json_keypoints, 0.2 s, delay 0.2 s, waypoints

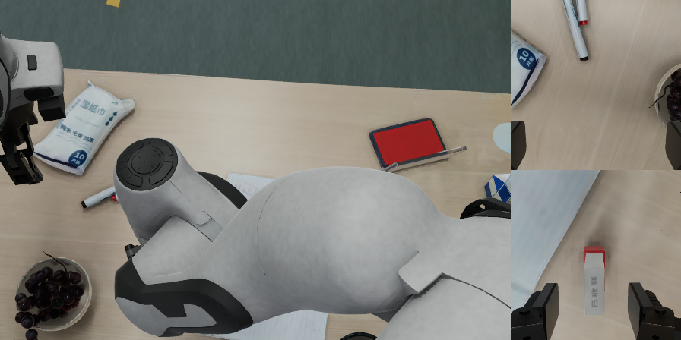R 311 137 92, 0 1 -100, -46 89 1, 43. L 388 338 259, 0 0 -100, -94 -34 0, 85. Camera 21 -21 1037, 43 6 -90, 13 -99 0
{"right": {"points": [311.2, 136.7, 212.3, 325.6, 109.6, 92.1, 296.7, 165.2, 92.4]}, "left": {"points": [387.7, 337.6, 378.7, 338.5, 319.8, 258.6, 437.1, 355.9, 258.7]}}

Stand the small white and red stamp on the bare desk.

{"right": {"points": [311.5, 138.1, 194.2, 326.0, 110.5, 74.2, 296.8, 166.2, 74.3]}, "left": {"points": [387.8, 337.1, 378.1, 337.8, 320.0, 258.2, 436.8, 354.9, 257.9]}}
